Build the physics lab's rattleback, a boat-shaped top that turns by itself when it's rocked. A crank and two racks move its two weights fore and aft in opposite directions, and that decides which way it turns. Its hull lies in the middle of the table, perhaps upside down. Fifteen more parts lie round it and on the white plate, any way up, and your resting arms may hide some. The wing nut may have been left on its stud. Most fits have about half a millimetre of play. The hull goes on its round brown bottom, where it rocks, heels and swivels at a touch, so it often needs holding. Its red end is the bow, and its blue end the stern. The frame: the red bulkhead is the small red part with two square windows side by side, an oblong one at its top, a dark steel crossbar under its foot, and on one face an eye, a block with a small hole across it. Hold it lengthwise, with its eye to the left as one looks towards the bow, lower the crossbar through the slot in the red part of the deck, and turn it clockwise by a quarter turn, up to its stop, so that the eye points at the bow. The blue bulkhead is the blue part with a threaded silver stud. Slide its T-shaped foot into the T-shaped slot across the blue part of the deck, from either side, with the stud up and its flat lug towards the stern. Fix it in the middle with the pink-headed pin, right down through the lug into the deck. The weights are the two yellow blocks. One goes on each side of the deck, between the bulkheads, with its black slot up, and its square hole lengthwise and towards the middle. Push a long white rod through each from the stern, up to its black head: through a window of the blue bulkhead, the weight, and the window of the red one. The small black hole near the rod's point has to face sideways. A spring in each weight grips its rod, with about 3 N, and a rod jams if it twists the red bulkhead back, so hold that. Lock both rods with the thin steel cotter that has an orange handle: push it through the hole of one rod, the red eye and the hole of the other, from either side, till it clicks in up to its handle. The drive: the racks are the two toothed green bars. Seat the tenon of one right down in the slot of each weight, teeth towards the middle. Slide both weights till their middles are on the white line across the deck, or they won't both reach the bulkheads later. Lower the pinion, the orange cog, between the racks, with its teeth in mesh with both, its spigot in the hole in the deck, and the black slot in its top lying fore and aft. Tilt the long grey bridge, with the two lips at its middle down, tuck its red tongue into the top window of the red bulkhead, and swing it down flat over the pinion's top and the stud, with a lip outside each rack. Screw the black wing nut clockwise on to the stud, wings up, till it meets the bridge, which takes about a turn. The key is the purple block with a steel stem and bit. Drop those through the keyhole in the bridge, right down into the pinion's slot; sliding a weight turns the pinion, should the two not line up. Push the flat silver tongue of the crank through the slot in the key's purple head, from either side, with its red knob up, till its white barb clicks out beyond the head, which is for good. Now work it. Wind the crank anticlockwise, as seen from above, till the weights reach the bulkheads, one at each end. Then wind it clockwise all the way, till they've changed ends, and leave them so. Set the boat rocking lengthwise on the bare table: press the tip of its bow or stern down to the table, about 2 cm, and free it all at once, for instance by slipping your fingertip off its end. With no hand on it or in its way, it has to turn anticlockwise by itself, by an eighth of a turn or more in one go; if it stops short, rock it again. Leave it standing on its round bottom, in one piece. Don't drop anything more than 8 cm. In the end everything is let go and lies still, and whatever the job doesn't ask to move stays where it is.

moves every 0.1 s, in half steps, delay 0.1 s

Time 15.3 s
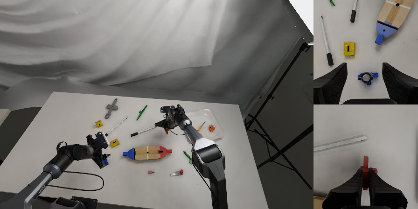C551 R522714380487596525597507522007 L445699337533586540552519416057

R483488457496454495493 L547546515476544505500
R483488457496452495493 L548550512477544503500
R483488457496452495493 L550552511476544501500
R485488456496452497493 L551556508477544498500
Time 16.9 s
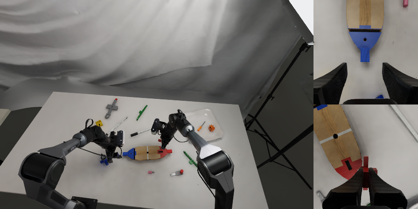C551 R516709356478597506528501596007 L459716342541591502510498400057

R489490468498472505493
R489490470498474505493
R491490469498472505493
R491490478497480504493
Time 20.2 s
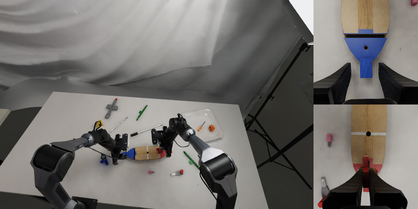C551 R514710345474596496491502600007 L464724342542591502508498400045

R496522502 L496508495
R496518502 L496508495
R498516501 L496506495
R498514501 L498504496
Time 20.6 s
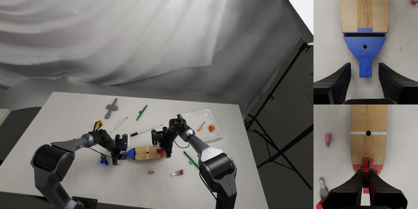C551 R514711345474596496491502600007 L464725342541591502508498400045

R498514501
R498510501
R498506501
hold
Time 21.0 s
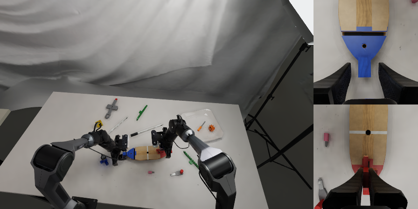C551 R514713345474596496492502600007 L464725342541591502508498400045

hold
hold
L500500500500500500463
L500500500500500500463
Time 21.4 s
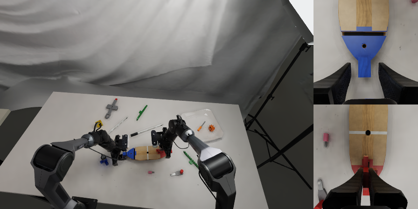C551 R513713345474596496492502600007 L464725342541591502508498400038

L500500500500500500477
L499500498500500500491
L499500498499500498490
L500500500499500498490
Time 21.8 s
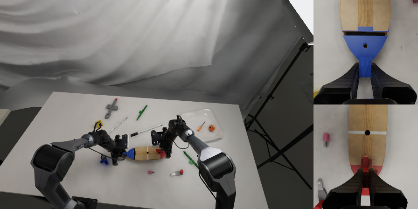C551 R513713345474596496492502600007 L464725342541591502508499400018

hold
hold
hold
hold
R498506501504502498493
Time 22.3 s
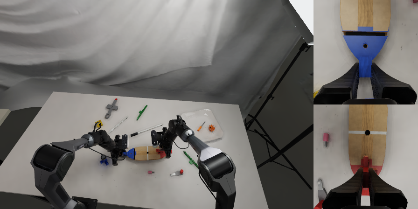C551 R513713345474596496492502600007 L464726342541591502508499400018

R498512501505504497493
R497516504507504496493
R498512505505504497493
R501506506505502497493
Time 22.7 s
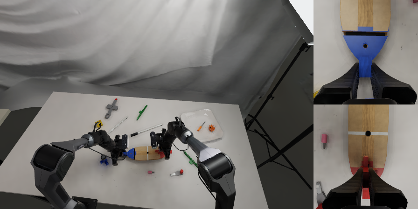C551 R513715345474597498492500600007 L464726342541591502508499400018

R503502505
R504502505
R504500505
R505500502
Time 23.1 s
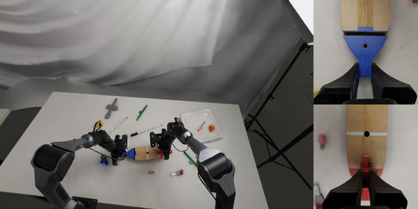C551 R512716345474597499493499600007 L464726342542591502508499400018

R505500502
R504500503
hold
hold
hold
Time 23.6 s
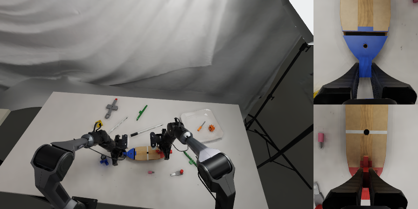C551 R513716345475597500493499600007 L464726342542591502508499400018

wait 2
R500500500497500499493
R498502501
R498504501
R498504501
R500504500500500500493
R500504500
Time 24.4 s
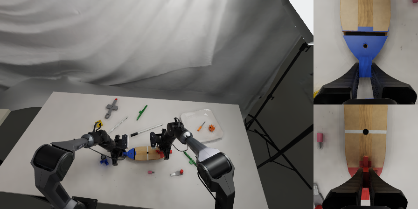C551 R513717346476597500493499600007 L464726342542591502508499400018

R501506497
R501508497
R503508496
R501512497
R499514498
R499512498
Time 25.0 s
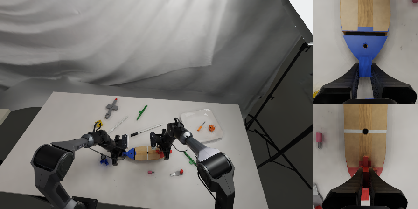C551 R513717346476597500494498600007 L464726342542591502508498400018

R499512498
R499512498
R499512498
R499512498
R499512498
R499510498
R500506500
R499500498
hold
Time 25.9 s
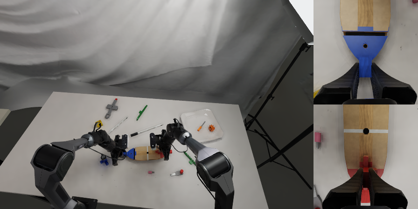C551 R513718345476597500493499600008 L464726342542591502509498400018

R500500500498514501493
R501498502496528502493
R501498502496540502493
R501498502498546501493
R501498502498548501493
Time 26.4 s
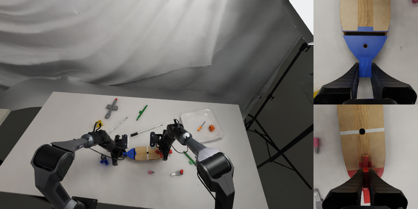C551 R513719346475597502507500600008 L464726342542591502508498400018

R501498502500548500493
R501498502500546500493
R503498501500546500493
R503498501500546500493
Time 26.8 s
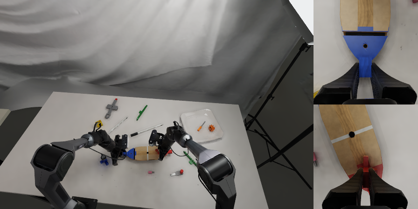C551 R512719346476597507532501595008 L464726342542591502508499400018

R503498501499548498493
R503498501499548498493
R503498501500548500493
R505498502500546500493
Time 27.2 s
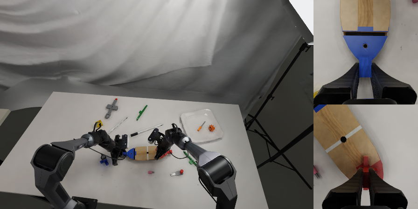C551 R512719346479597512555501584008 L464726342542591502508499400018

R505498502500546500493
R505498502500546500493
R507498501499546498493
R506498499499546498493
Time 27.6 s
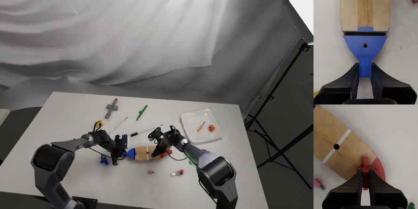C551 R512719347483597517574501567008 L464726342542591502508498400018

R506498499499548498493
R508498498499548498493
R506500499500548500493
R506500499500546500493
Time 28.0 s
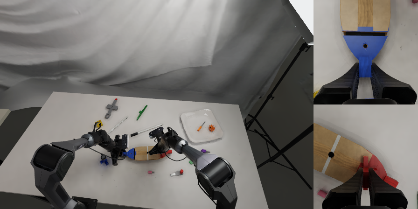C551 R513719347488597521589501546008 L464726342542591502508498400018

R506498499499546498493
R506498499499532498493
R504498498499518498493
R504500498499508498493
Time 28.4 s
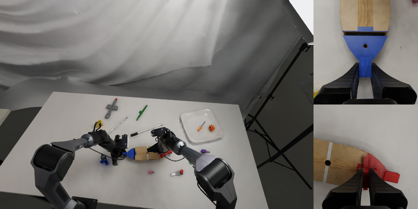C551 R513719347492597523596501527008 L464726342542591502508498400018

hold
hold
R502498499499510498493
R502498499499516498493
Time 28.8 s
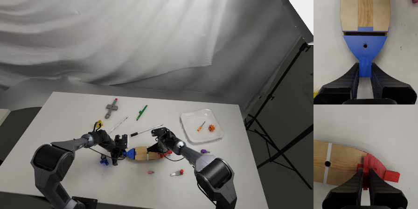C551 R513719347493597523597501524008 L464726342542591502508498400018

R502500499499520498493
R502500499499522498493
R501498497499522498493
R502498499499524498493
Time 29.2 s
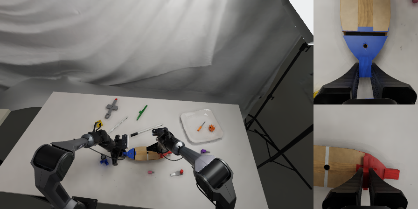C551 R514719347496597524599501514007 L464726342542591502508498400018

R502500499499524498493
R502500499499524498493
R502500499500524500493
R500500500500500500493
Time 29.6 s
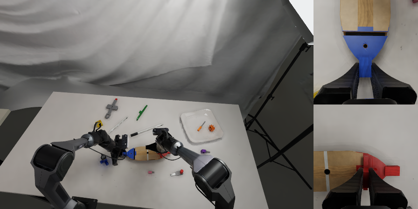C551 R513719347500597525600500503008 L464726342542591502508499400018

R500500500500500500493
hold
hold
R500500500500500500514 L499500498498498501514
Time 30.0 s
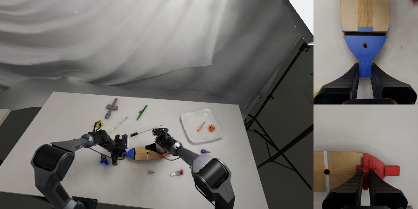C551 R513719347500597525600499503008 L464726342542591502507499400018

R500500500500500500514
R500500500500502500511
R499494503 L499500498501502502491
R499494503 L499500498503504501490
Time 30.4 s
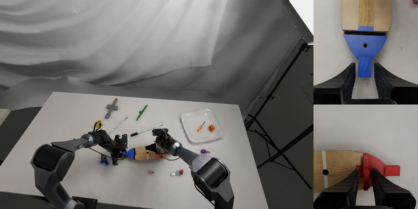C551 R514720347501597524600498503020 L464726342542591502510498400028

R501494502 L500500500503502501494
R498494501
R498494501
R500496500
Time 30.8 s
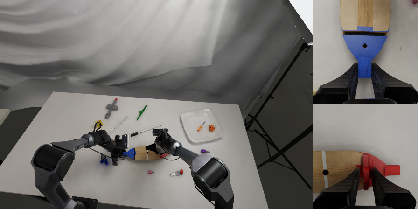C551 R514720347501597524600499502020 L464726342541591502509498400021

R499478498
R500460496501498502500
R500438491
R501424488
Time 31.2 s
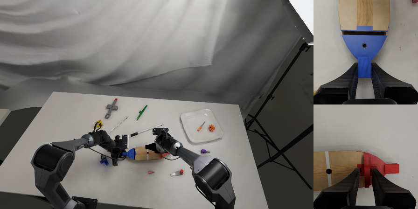C551 R513716347500597525600500502020 L464726341541591502509498400021

R502444490 L501498502500500500524
R501470493 L500498500500500500524
R500490496 L500498500500500500513
R499496498
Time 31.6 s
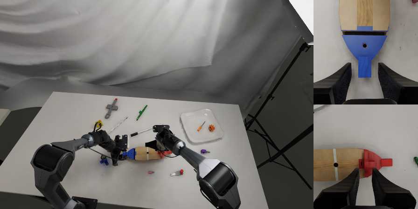C551 R513708346500597525600500501020 L464726342541591502509498400044

R499496498
R500496500
hold
L492484502
L485466501
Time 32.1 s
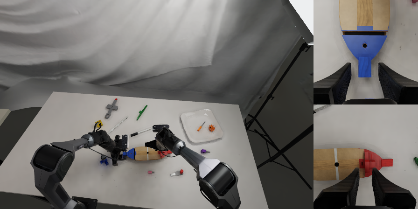C551 R513708346499597525600500503020 L464725342541591502508499400044

L477450498496496502500
L471442494493492504500
L463452487487484509540
L457466481483478515540
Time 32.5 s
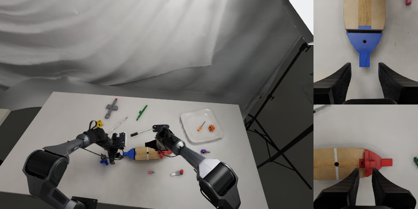C551 R513708346500597525600500503020 L460718341539592502510498400051

L454480478481472520528
L452488479481470525509
L452492484484466526500
L451492486486466527500
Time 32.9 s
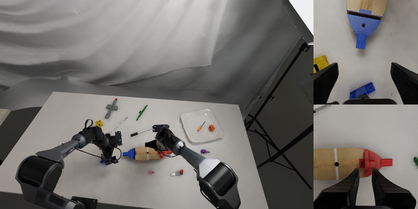C551 R513708346500597525600500503020 L453715338529596499525492403086

L452488488490466525500
L450486489493466526500
L454486492494466525500
L457488494495470522500
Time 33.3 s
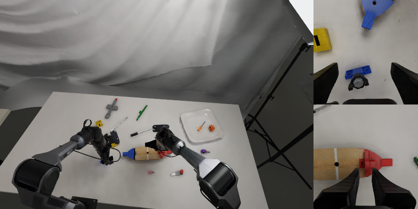C551 R513708346500597525600500503020 L445714336515599498543492410086

L464488495498474519500
L475496499500482513500
L482504500500486509500
L487510500499490507500
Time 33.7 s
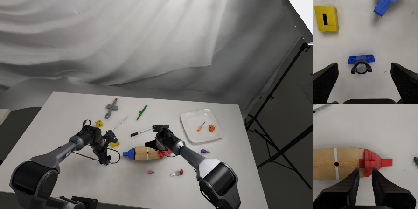C551 R513708346500597525600500503020 L440713335505600499555496417086

L487516497499492507500
L487518495499492507500
L487520497498492505500
L493516499497494504500
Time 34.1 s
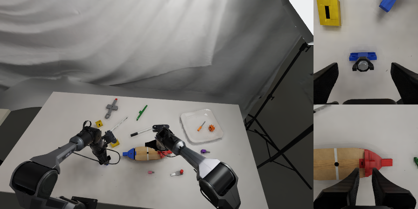C551 R513708346500597525600500503020 L438714335502600499559499419086

L496514500
L496512497
L497510499
L496510497
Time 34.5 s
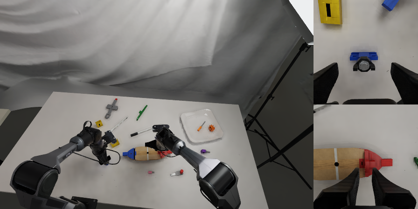C551 R513708346500597525600500503020 L438715335501600500560499420086

L496510497
L497508499
L499504498
hold
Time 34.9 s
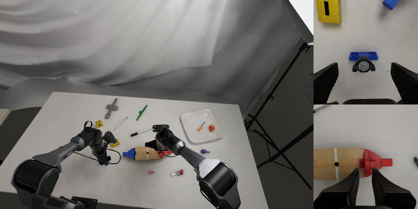C551 R513708346500597525600500503020 L438716335501600498560498420086

hold
hold
L496520502503500501500
L494534501504498500500
L494538501506498499500
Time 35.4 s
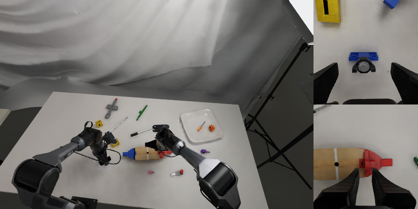C551 R513708346500597525600500503020 L437717335500600499560499420086

L496534502
L498528505
L500524504
L499514503
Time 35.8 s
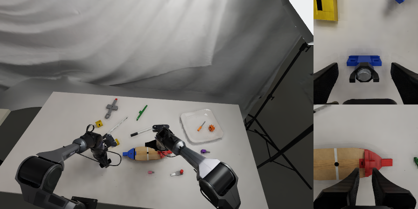C551 R513708346500597525600500503020 L437723335501600501561500421086

L499512503
L499514503
L498518501
L498518501
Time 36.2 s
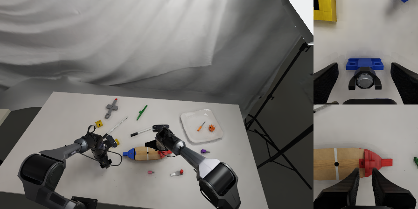C551 R513708346500597525600500503020 L437726335501600501561500421086

L498514501
L499508503
L500502500
L500500500
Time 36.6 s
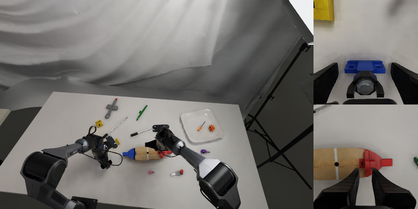C551 R513708346500597525600500503020 L437728335501600501561500421086

hold
hold
L500500500500500500463
L500500500500500500463
L500500500500500500476
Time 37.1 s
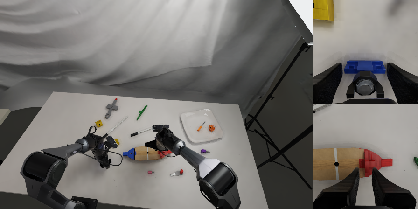C551 R513708346500597525600500503020 L437728335501600501561500421066

L500500500500500500490
L500500500500500500490
L500500500500500500490
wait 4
R507504501496492497535 L500480500
R513508500494484496535 L500460500
